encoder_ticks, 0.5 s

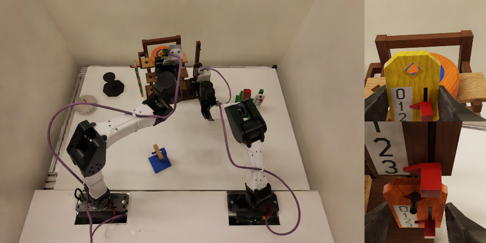R joints 24 129 74 45 12 2, 569 -88 94, 96 21 -18, 21 -98 -1, 46. L joints -46 103 83 36 -55 17, 448 49 378, 97 17 16, 18 -98 -6, 40. Camera -166 -8 964, 50 -1 -86, 0 -100 1
2322,3519,2895,2555,2183,2075,46,1524,3222,2988,2460,1422,2239,40

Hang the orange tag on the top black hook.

2322,3518,2895,2560,2183,2075,35,1524,3222,2988,2460,1422,2239,38
